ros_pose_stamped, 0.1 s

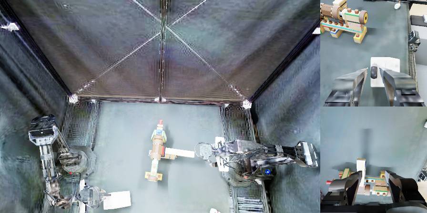R 0 -253 263, 0 29 -96, -100 0 0, 47. L -172 264 161, 15 -77 -61, -98 -20 1, 21. Camera -220 6 1246, 44 0 -90, 3 -100 2
right_pose: {position: {x: 0.0004, y: -0.2534, z: 0.2632}, orientation: {x: -0.701, y: 0.698, z: 0.104, w: 0.103}}
right_gripper: {position: 0.0470}
left_pose: {position: {x: -0.1719, y: 0.2636, z: 0.1606}, orientation: {x: 0.696, y: -0.569, z: 0.338, w: 0.280}}
left_gripper: {position: 0.0214}

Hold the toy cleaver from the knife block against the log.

right_pose: {position: {x: 0.0004, y: -0.2534, z: 0.2633}, orientation: {x: -0.701, y: 0.698, z: 0.105, w: 0.102}}
right_gripper: {position: 0.0479}
left_pose: {position: {x: -0.1719, y: 0.2635, z: 0.1606}, orientation: {x: 0.696, y: -0.568, z: 0.338, w: 0.281}}
left_gripper: {position: 0.0000}
